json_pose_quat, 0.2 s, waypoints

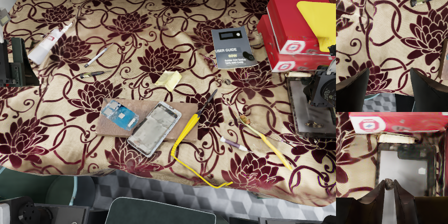R 374 -370 65, 81 -4 -58, 1 -100 8, 14. L 313 380 161, 56 1 -83, 1 -100 0, 61. Camera 54 -1 558, 43 5 -90, 5 -100 -3
{"right": {"position": [0.374, -0.370, 0.065], "rotation": [0.033, 0.889, 0.023, 0.456], "gripper": 0.014}, "left": {"position": [0.313, 0.380, 0.161], "rotation": [0.002, -0.956, -0.007, -0.292], "gripper": 0.061}}

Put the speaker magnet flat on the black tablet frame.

{"right": {"position": [0.374, -0.398, 0.074], "rotation": [0.059, 0.875, 0.020, 0.481], "gripper": 0.009}, "left": {"rotation": [0.001, -0.957, -0.007, -0.291], "gripper": 0.060}}
